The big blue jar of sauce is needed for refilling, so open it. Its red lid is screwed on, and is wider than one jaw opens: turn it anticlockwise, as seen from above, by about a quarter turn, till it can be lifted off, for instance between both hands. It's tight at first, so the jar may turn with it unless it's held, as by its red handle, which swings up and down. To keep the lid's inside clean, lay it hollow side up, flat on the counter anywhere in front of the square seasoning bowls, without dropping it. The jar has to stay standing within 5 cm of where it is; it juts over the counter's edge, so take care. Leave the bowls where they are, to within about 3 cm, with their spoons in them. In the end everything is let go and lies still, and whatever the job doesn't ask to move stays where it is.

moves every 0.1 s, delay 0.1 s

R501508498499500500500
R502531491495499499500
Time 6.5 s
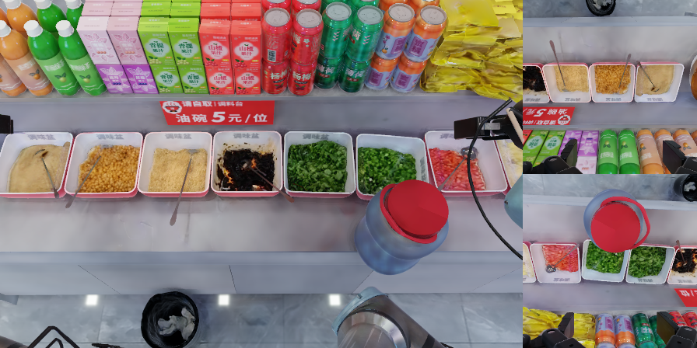C563 R588647343499588547400500498087 L387644345502586550400501502087

R504563481491498499500
R504597469486497498500
R502626457482496498500
R501605463484497498500
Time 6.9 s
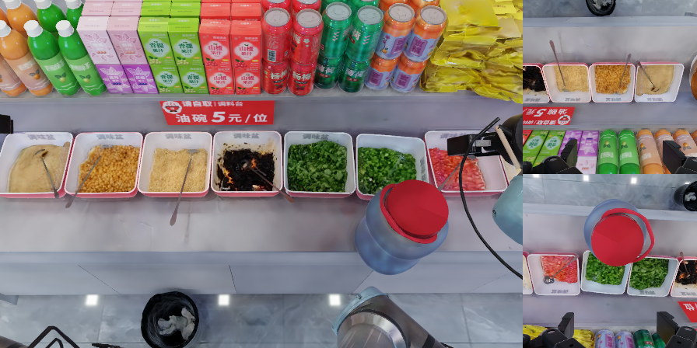C563 R589660340499591541400500496087 L387644345502586550400501502087

R498614455483496498500
R494614451483495499500
R491610449483495499500
R491592456486495500500
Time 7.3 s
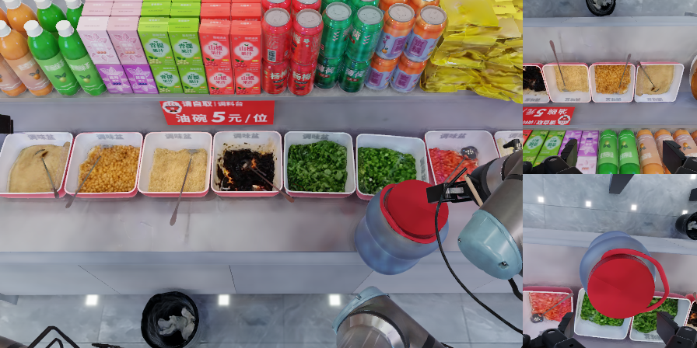C563 R589688329499596528400501493087 L387644345502586550400501502087

R493564468490497500500
R495539480494498500500
R497520489497499500500
R499510495
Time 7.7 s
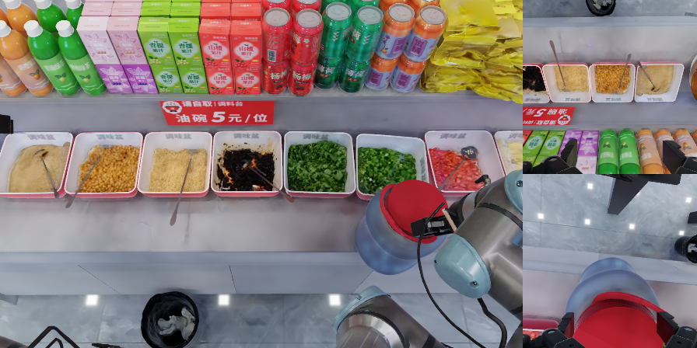C563 R587706321498598518401500490087 L387644345502586550400501502087

R500504498
hold
hold
hold
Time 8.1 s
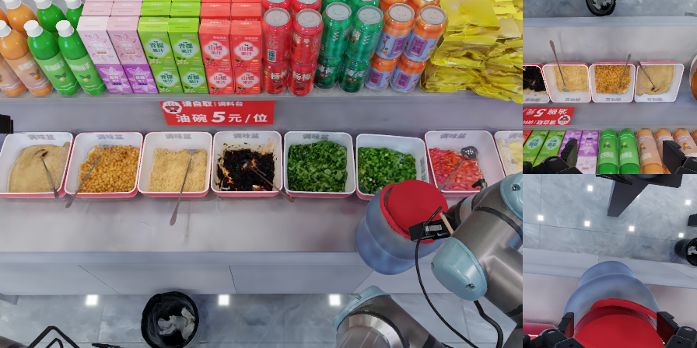C563 R587707320498598517401500490087 L387644345502586550400501502087

L503499502
L511496508499503500500
L524492518497508500500
L541487531495513500500
L560484543493519500500
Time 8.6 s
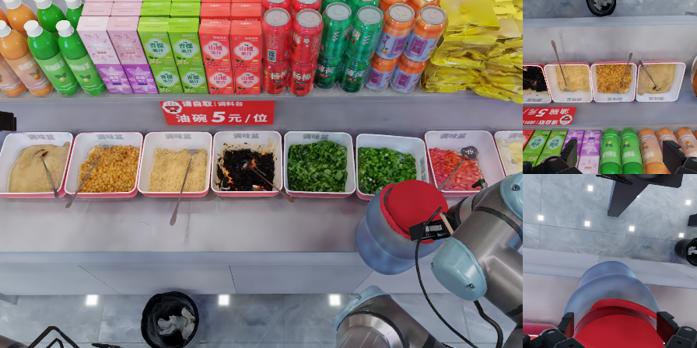C563 R587708320498598517401500490087 L390643347503587550400501504087

L580482555492524500500
L601483564490528500500
L621486571489532500500
L599491556491526500500
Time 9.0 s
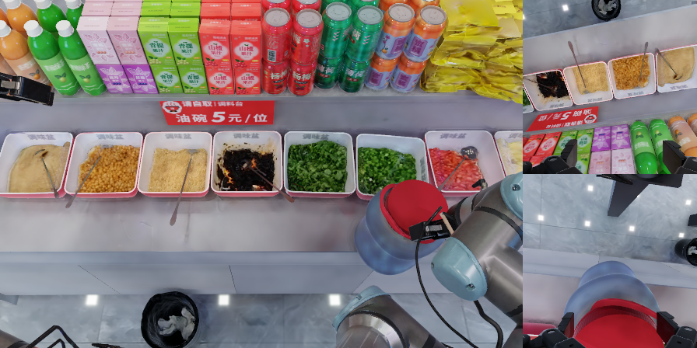C563 R587707320498598518401500490087 L407639359511590542402502522087

L615497558490529500500
L631504558490532499500
L608506546492526499500
L630514547490530499500
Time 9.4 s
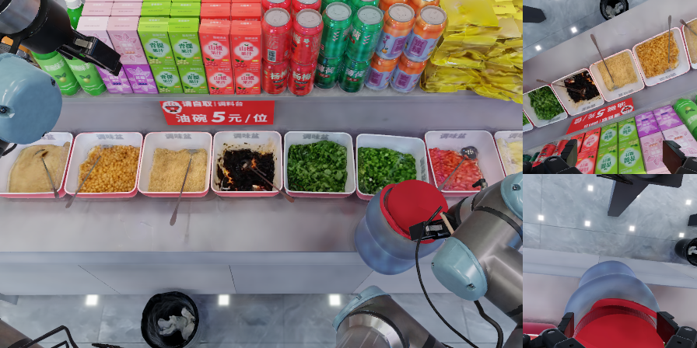C563 R587707320498598518401500490087 L434638373520593531411505545087

L598513533493522499500
L623522534491526499500
L647535531490531498500
L623531524491526499500
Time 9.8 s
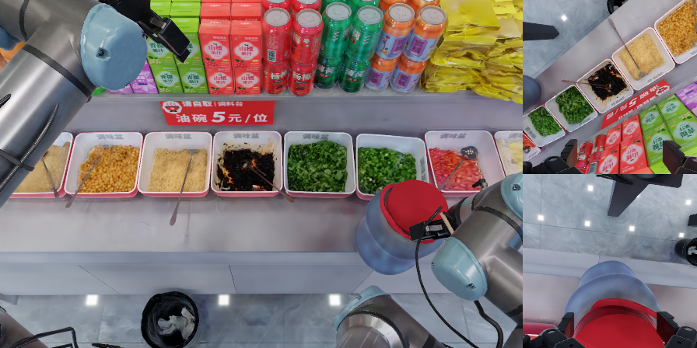C563 R587707320498598518401500490087 L462641383527594519422509562087

L645544519490530498500
L608535511493522499500
L629548504491526498500
L598538501493520498500
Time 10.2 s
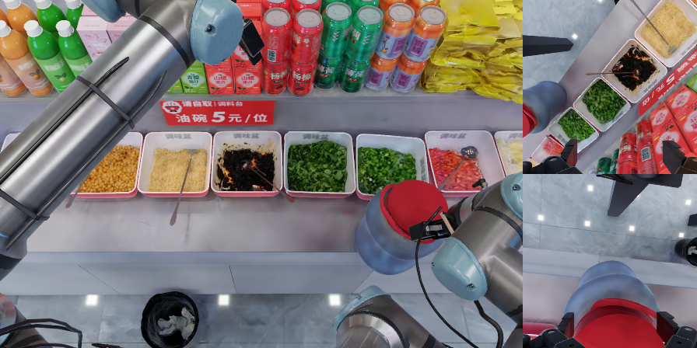C563 R587707320498598518401500490087 L494650388531595505439516577087

L621553493491525498500
L592542493493519498500
L614558484492523498500
L628572474491526497500
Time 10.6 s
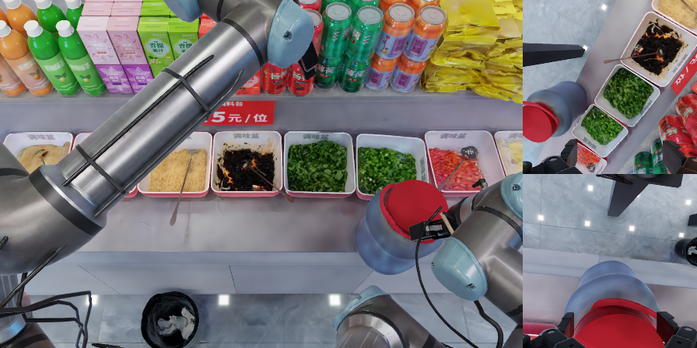C563 R587707320498598518401500490087 L520660388532594493454522586087

L605561476493522498500
L613571466492524497500
L581553473494517498500
L587562465493519498500
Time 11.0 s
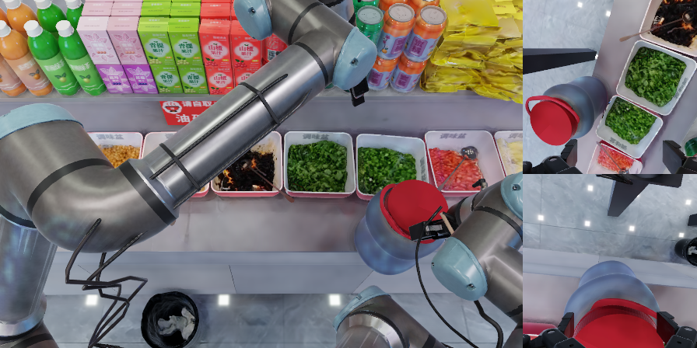C563 R587707320498598518401500490087 L547676382531593481472528592087

L589568458492520498500
L590573452492521498500
L584572450492520497500
L570564454493517498500
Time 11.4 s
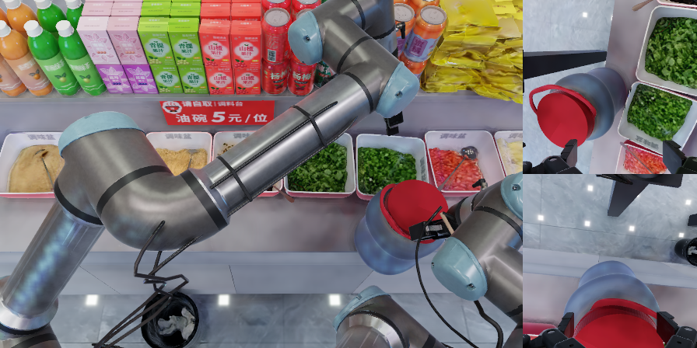C563 R587707320498598518401500490087 L567691373529591470487534593087

L551549464495512498500
L533532476496508499500
L519519485498504499500
L510510492
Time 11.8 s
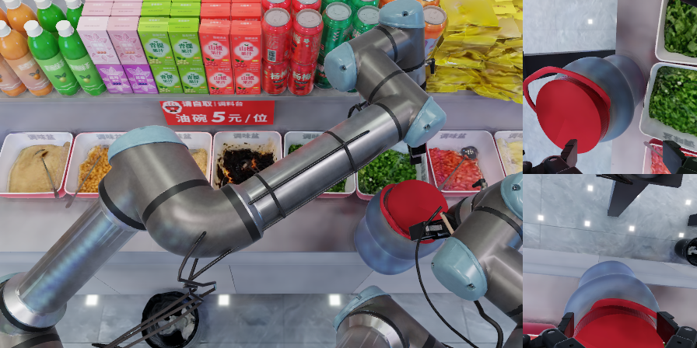C563 R587707320498598518401500490087 L581703364527589463498539592087

L505505496
L503503498
L501502499
L501502499
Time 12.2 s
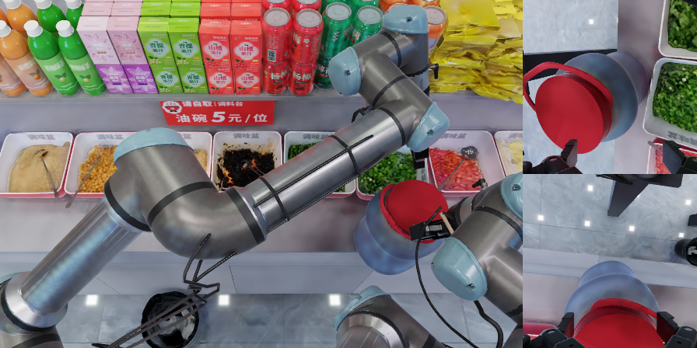C563 R587707320498598518401500490087 L583705363527589462500539592087

hold
hold
hold
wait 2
R497505501 L497504500500500500460
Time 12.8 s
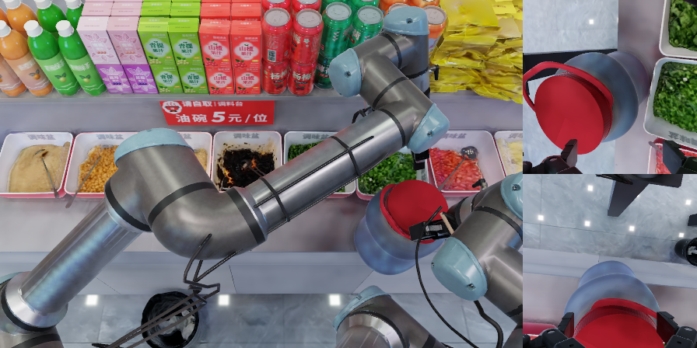C563 R587707320498598518401500490087 L583705363527589462500539592087

R495509502 L495508499500500500460
R494513503 L494511498500500500460
R494511502 L495507499
R496512502 L496508499500500500460
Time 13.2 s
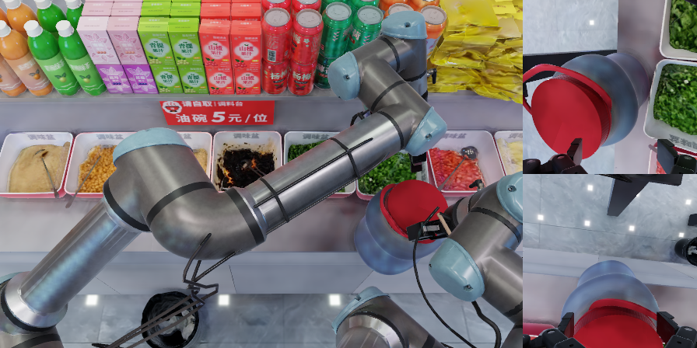C563 R586709320498598518401500490087 L582708362526589462500540592072

R497512502 L497508499500500500463
R499513502 L498509499500500500478
R499513502 L499509499500500500479
R500512502 L499508499500500500483
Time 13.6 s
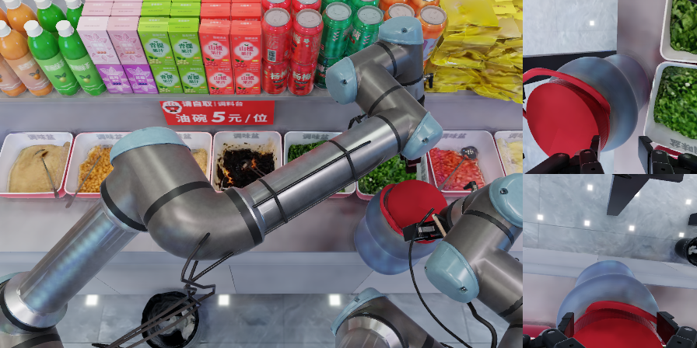C563 R585712321498598518401500490087 L582711362526589462500540592038

R500511502 L500507499500500499494
R500510502 L500506499
R500509502 L500505498
R500509501 L500504498
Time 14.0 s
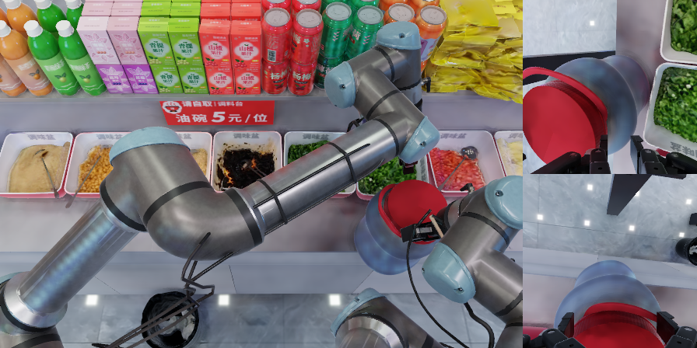C563 R585714321498598518401500490087 L581714362526588461500540592027

R500508501 L500504498
R500507501 L501503498
R500506501 L501502499
R500505501 L501501499
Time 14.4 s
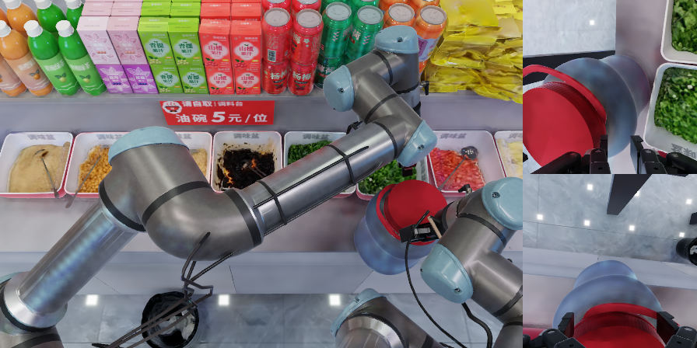C563 R585716322498598518401500490087 L581715361526588461500540592027

R500504501 L500500499
R500504501 L500500499
R500504502 L500500498
R500504502 L500500498
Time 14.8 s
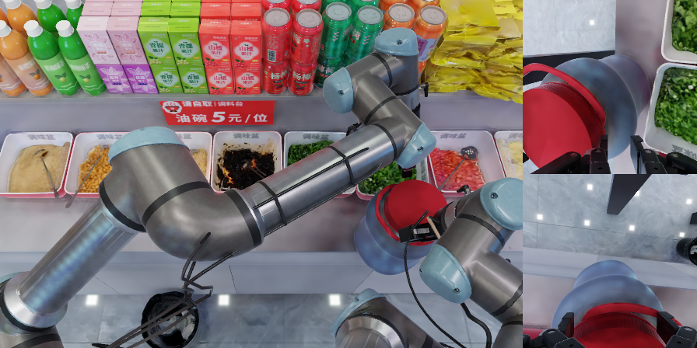C563 R585717322498598518401500490087 L581716361526588461500540592027

R500504502 L500500498
R500504502 L501500498
R499503502 L501499497
R499502503 L501498497
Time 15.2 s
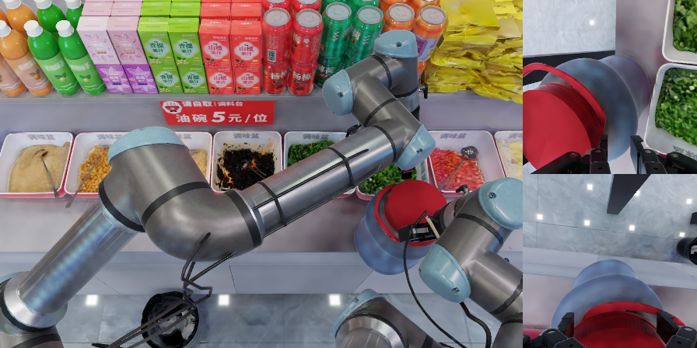C563 R585718322498598518401500490087 L581717360526588461500540592027

R499501503 L501497497
R500501503 L500496496
R500500504 L500496496
R500500503 L500496497
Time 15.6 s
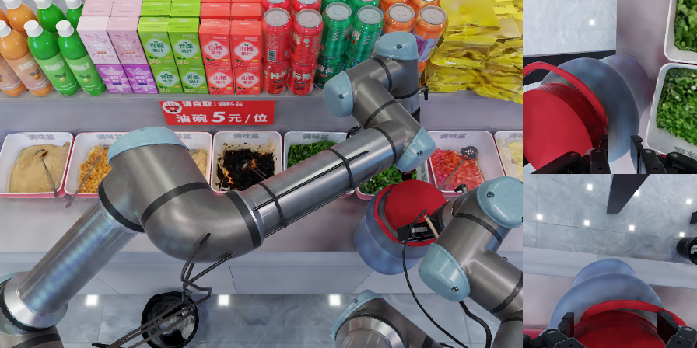C563 R585719323498598517401500490087 L582718359526588461500540592027

R500499502 L500496498
R501499502 L501496498
R500499501 L501496498
R500499501 L501496498
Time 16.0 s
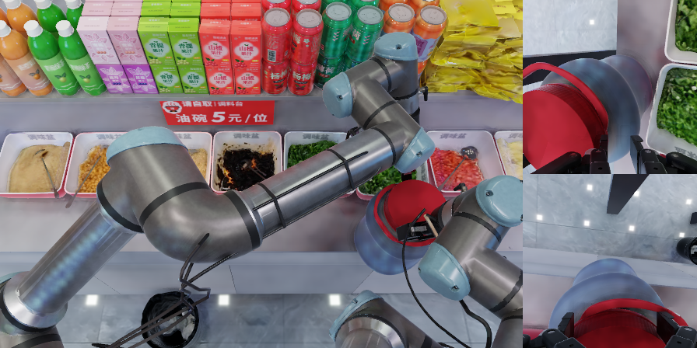C563 R585719323498598517401500490087 L581718359526588461500540592027

L501496498
L501496498
L501496498
L501496498
R501499502500498500500 L500496498501499500500
R502499502500497500500 L499496499501497500500
R503499502500493500500 L496496498500494500500
R505498502500491500500 L494497498500491500500
R507498503500486500500 L491497497500487500500
R508498504501483500500 L489497496500483500500
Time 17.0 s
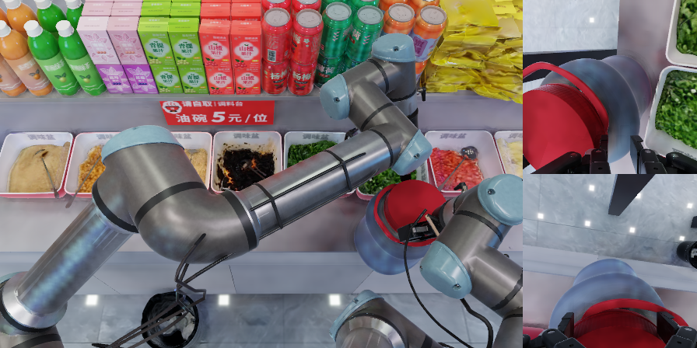C563 R585719324498599517401500485087 L580718359528589463496540592026

R510498505501478500500 L485497495500478501500
R512498506501475500500 L482496494499475503500
R513498507501472500500 L481496492498472504500
R513499507501471500500 L480496490498471504500
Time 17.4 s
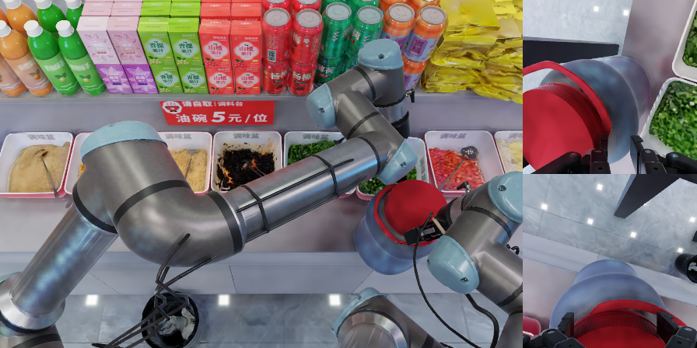C563 R588719324495599516405500469087 L577718359532589468480540590026

R513499508501470500500 L480496489497470504500
R513499509501469500500 L480496488497470504500
R512499510501469501500 L481496487497469504500
R512499510500469501500 L481497486497469505500
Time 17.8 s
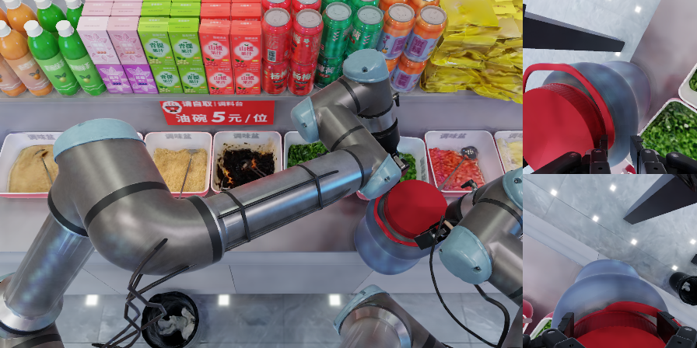C563 R591719326491599515415500447087 L572717356536590474457540581026

R511499511500469501500 L482497485496469504500
R510499512500469501500 L483497484496469504500
R510499512500469500500 L485497483496469504500
R509499513500469500500 L486497482495469503500
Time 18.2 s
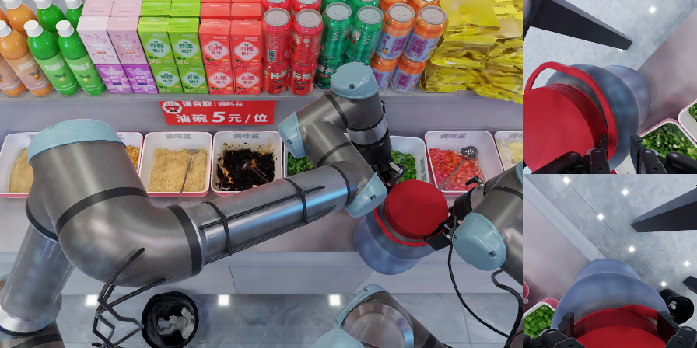C563 R594719328487599512432500427087 L568717353538591481437540566027

R508499513500469500500 L487497481495469503500
R507499514500469500500 L488496480495469503500
R506500514500470500500 L489496479495470502500
R505500514500471501500 L491497480495471502500
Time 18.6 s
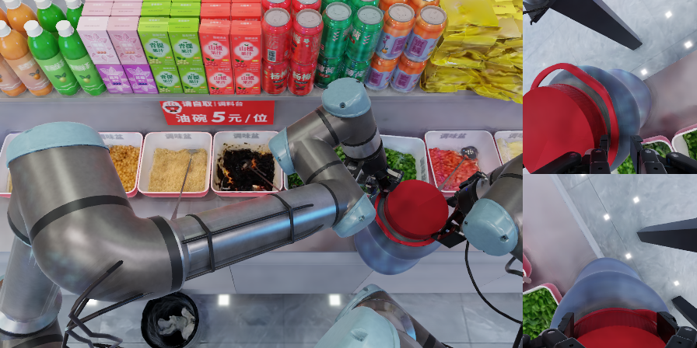C563 R596719331485599508453500412087 L565717348539591487421540546027

R503500511500476501500 L493497484496476501500
R502500510500478501500 L495497485496478501500
R502499510500480500500 L496497486496479501500
R501499509500480500500 L497497486497480501500
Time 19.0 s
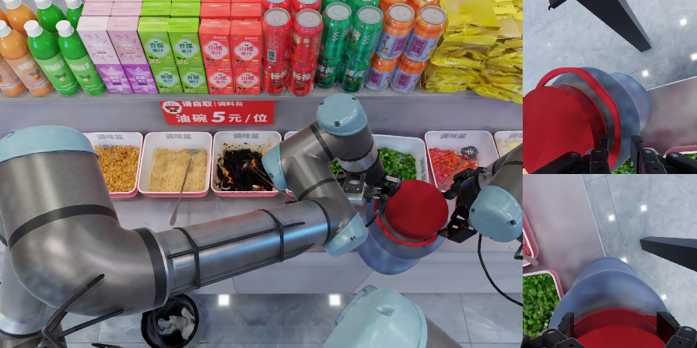C563 R597719334483598505473500404087 L563717344540591492412540526027

R501499507500485500500 L498497489498485500500
R500500507500486500500 L498497490498486500500
R500500506500487500500 L499497491499487500500
R500500506500487500500 L499497491499487500500
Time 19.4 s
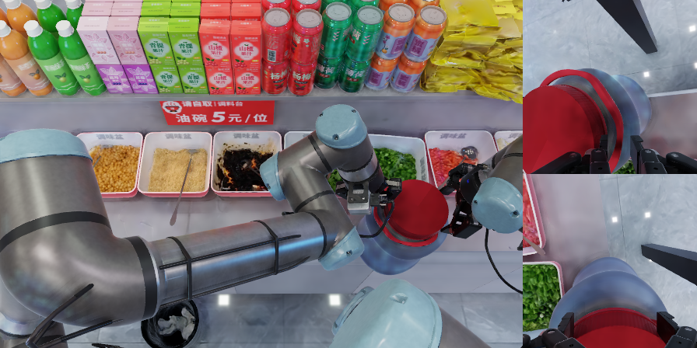C563 R597719336483599503486500401087 L562717341540592496409540513027

R500500506500487500500 L499497491499487500500
R500500505500488500500 L500497492499488500500
R499500505500489500500 L500497493499489499500
R499500505500490501500 L500497493500490499500
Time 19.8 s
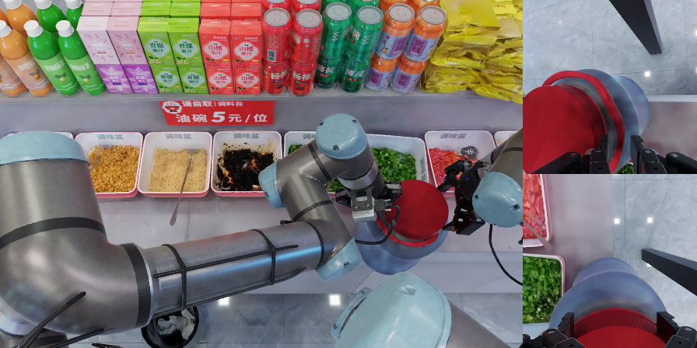C563 R598719338483599501497500400087 L562717339540592499408540503027

R499500504500491501500 L500497493500490499500
R499500504500491501500 L500497494500491500500
R499499504500492500500 L501497494500492500500
R499499504500492500500 L501497495500492500500
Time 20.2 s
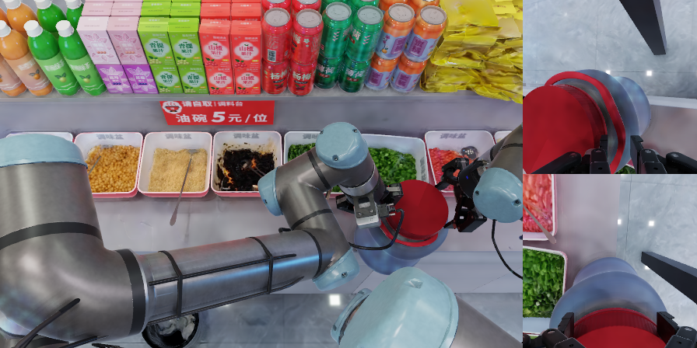C563 R598719339482598500505501400087 L562717337540592502409540495027

R499499503500493500500 L501497496500493500500
R499500503499494500500 L500497496500494499500
R499500502499495500500 L500497497501495499500
R499500502499495500500 L500498497501495499500
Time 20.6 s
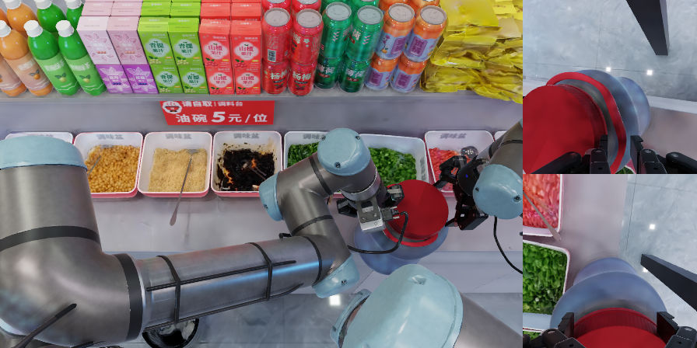C563 R597719339483598499511500401087 L562717336540592504409540490027

R499500502500495500500 L501498497501495500500
R499499502500495500500 L501498497500495500500
R499499502500495500500 L501497497500495500500
R499499502500495500500 L501497497500494500500
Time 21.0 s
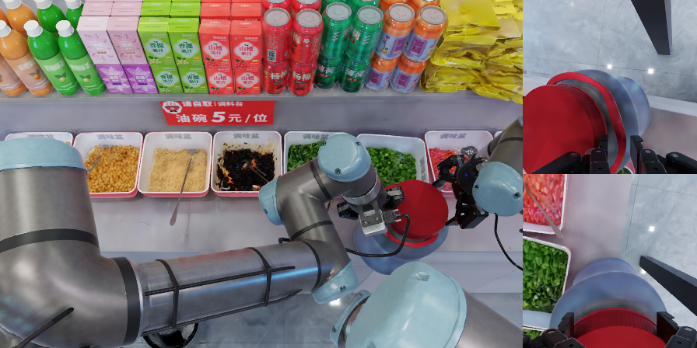C563 R597719340483599498515500401087 L562717335540592506409540487027

R499500502500494500500 L501497497500494500500
R499500502500494500500 L501497497500494500500
R499500502500496501500 L501497498500496499500
R499500501500497501500 L501497499
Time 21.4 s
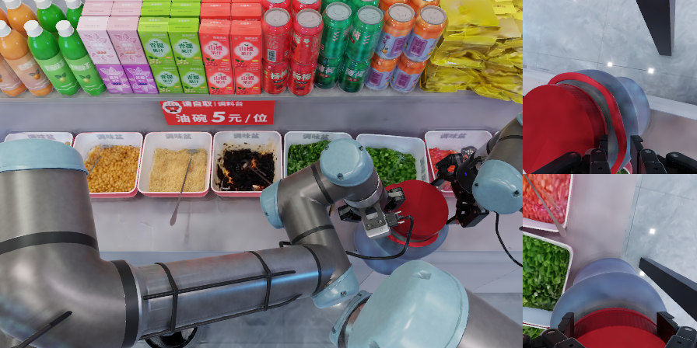C563 R597719341483599497519500402087 L562717334539592508410540482027

L501497499
L501497500
L501497500
L501497500
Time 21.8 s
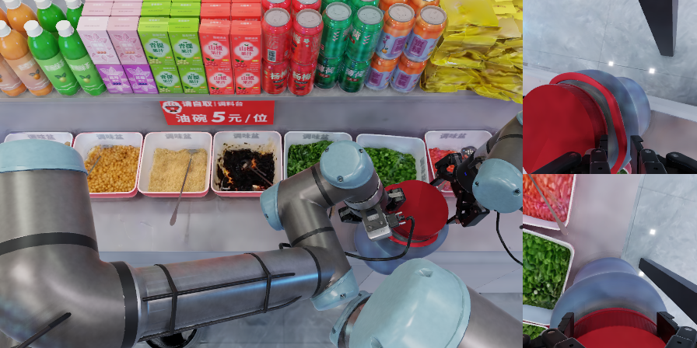C563 R597719341483598497521500402087 L563717334540591508411540481027

L501498500
hold
hold
hold
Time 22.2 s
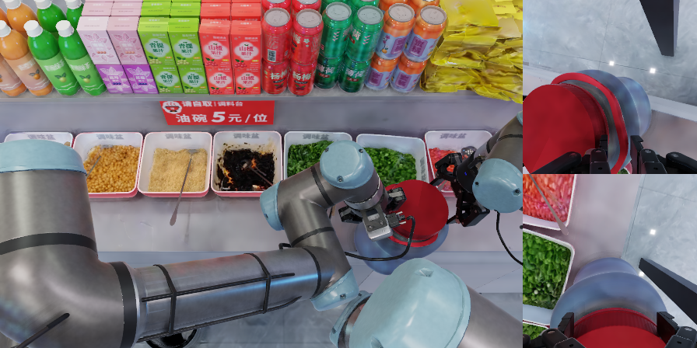C563 R597719341483598497521500402087 L563717334540591508411541481027

hold
R499499500 L500499500
L501499500
R499495500 L501496500
R499492500 L501493500
R499485500 L501486500
R499479500 L501480500
R499475500500500500463 L501476500
R499472500500500500463 L500473500
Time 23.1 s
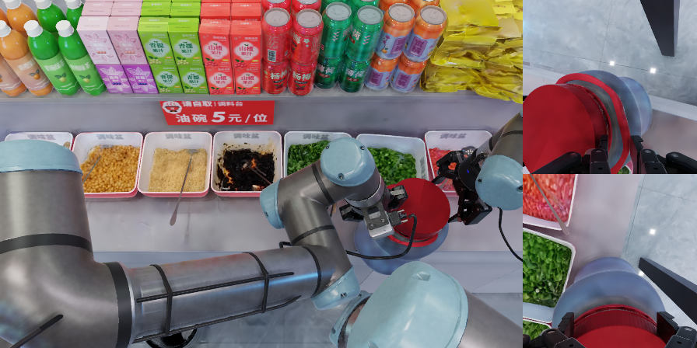C563 R597716341483598497521500402087 L563714334540591508411541481027

R498476500499500502463 L500474500501500498500
R498480499499500503490 L500476500501500495500
R496487499498500507470 L502478500503500489500
R495491499498500509470 L502480500503500485500
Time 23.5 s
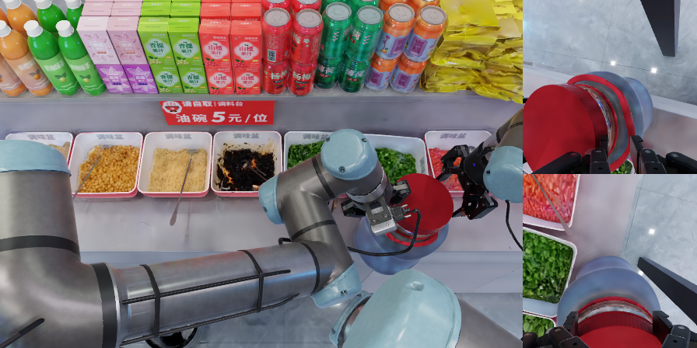C563 R598710341482598496521500402080 L563708334541591509411542481026

R494494499498500512471 L503479500504500480500
R493497499497500515490 L503478501505500476500
R492497498497500517490 L504476501506500473500
R492497498496500518490 L504475501506500471500
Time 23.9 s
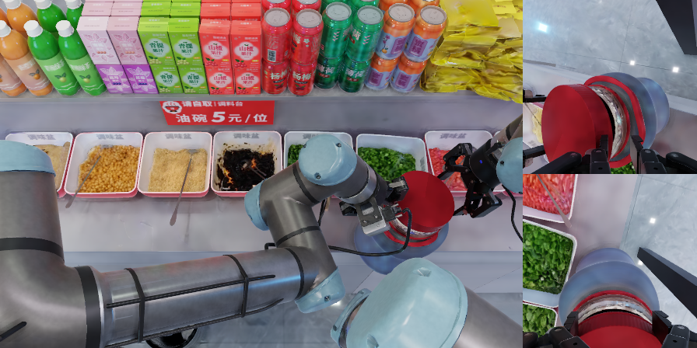C563 R597709341474596494521500402080 L563703334554583512419556482026

R491497498496500518490 L505475502506500470500
R490497498496500518490 L506475502506500470500
R489497498496500518490 L506476502506500470500
R489497498496500518490 L507478502506500471500
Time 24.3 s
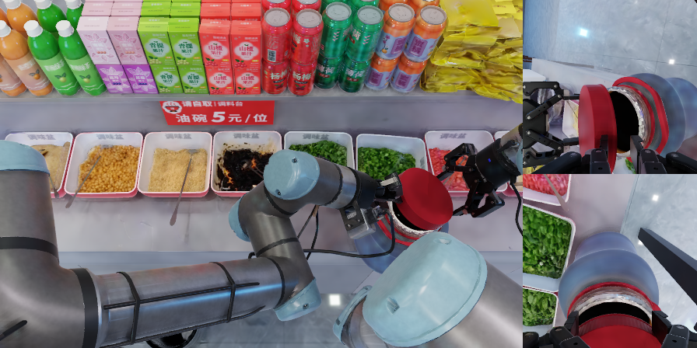C563 R595708340460591491521500402079 L565696334573566516435575486026

R489496498496500518490 L507480502506500472500
R489496498496500517490 L507481502506500473500
R491497498497501514490 L505486502505500478500
R491497498497501513490 L505488502505500480500
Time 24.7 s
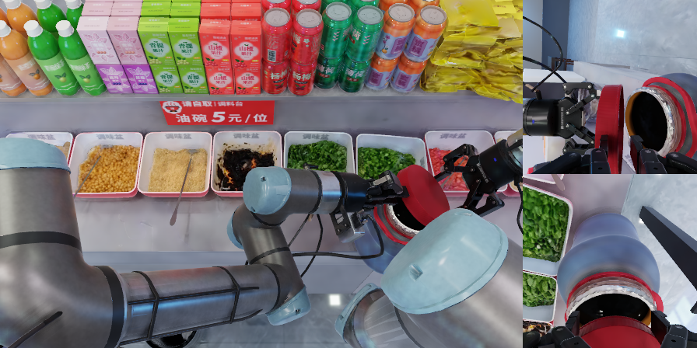C563 R593708340448584488521500402077 L567689334587545519456589490027

R492497498498501512474 L505490502504500481500
R492497499498500512477 L506491502504500482500
R494497499498500509480 L504495502503500487500
R494497499498500509482 L505496502503500488500
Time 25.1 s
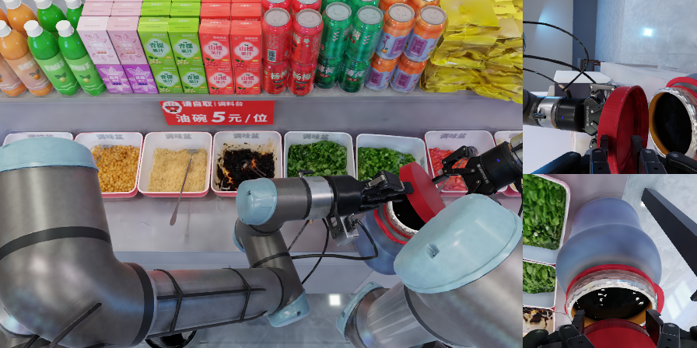C563 R591707339439579487521500402067 L568685335594529520472596494027

R494497499498500509485 L505496502502500488500
R494497499499500509487 L506497502502500488500
R494497499499500508491 L506497502502500488500
R495498500499500507494 L505499502502500491500
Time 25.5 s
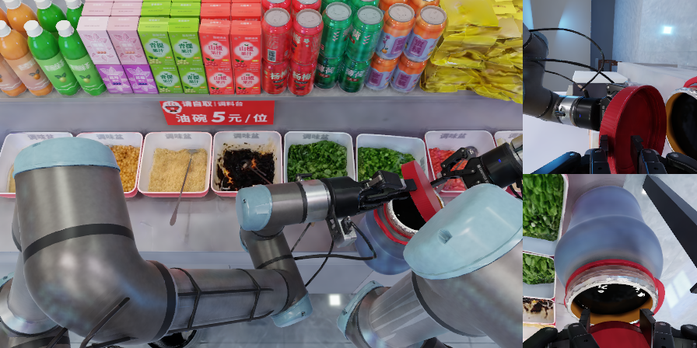C563 R590707339434574486521500402055 L570683335596518521483598496027

R495498500499501506500 L505500502502500491500
R495498500499501506500 L504501502502500492500
R495498500499501506500 L504501502502500492500
R496498500499500506500 L504501502502500493500
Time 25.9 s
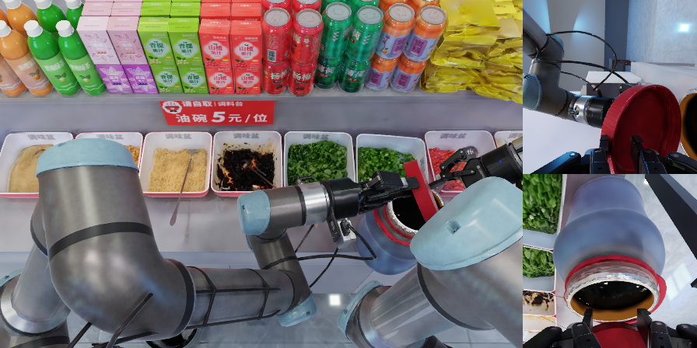C563 R588707339430570485521500402051 L571681335597509521492600498027

R496498500499500505500 L504501502501500494500
R497498500499500505500 L504501502501500494500
R497498500499500504500 L504502502501500495500
R497498500499500504500 L504502502501500495500
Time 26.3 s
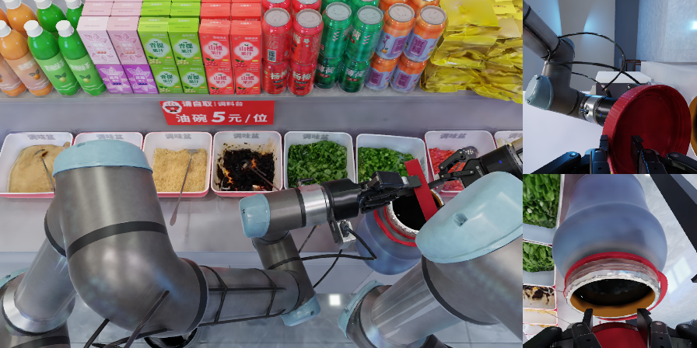C563 R587706339427567484521500402051 L571680335598502521498600500027

R497498500499500504500 L504502502501500495500
R498498500499501503500 L504503501501500496500
R499498500 L503504501
L502504501
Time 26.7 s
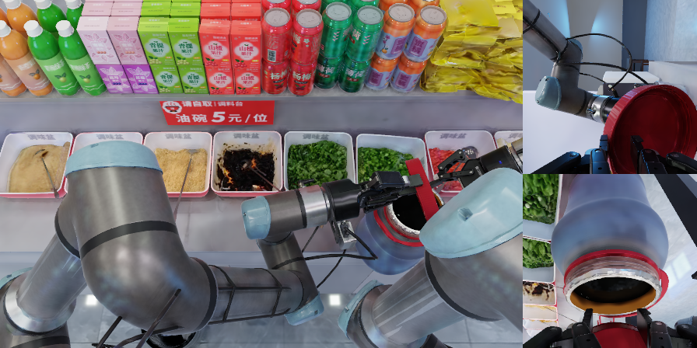C563 R587706339426565484521500402051 L572679336598497521503600501027

L502504501500500500473
L501503500500500501473
L501503500500500501473
L501502500
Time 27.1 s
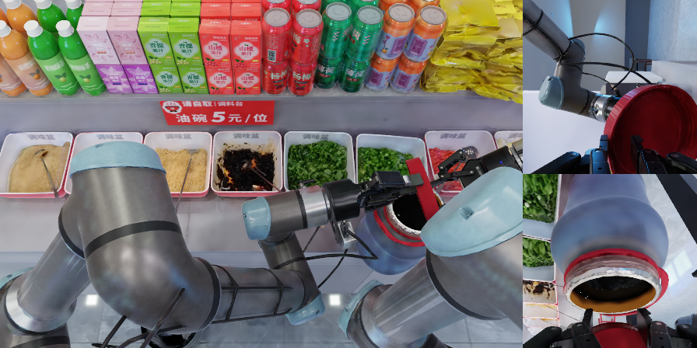C563 R587706339425564484521500402051 L572678336598495521505600501023

L501504500499501502481
L499506500499501503494
L500505500499501503494
L499505501499500503494
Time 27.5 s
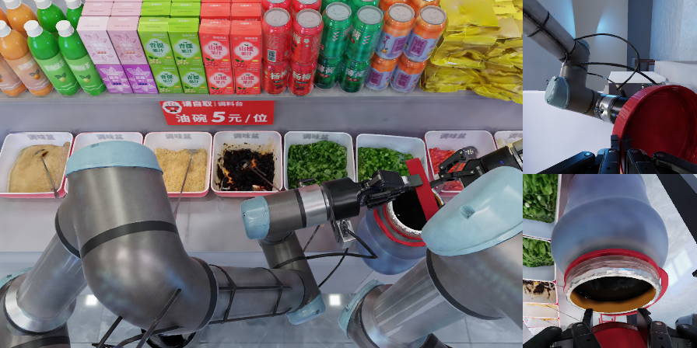C563 R587706339425564484520500402051 L572676335598494521506600501006

L500505501
L500505501
L500505502
L500503501
